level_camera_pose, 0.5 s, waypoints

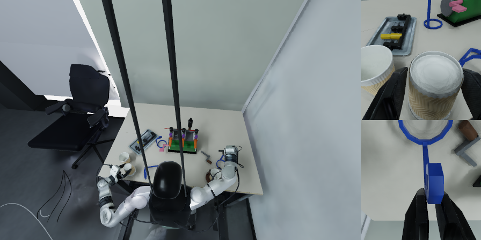R 330 885 426, 0 94 35, -100 0 2, 8. L -334 919 334, 54 34 77, 82 -1 -58, 55. Camera 1026, 2 77 63, 100 -2 0
R582721356500594535400500502008 L417730334554534577582499442055

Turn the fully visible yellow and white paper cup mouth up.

R583721359506592538401500517005 L416730334554534577582499443053
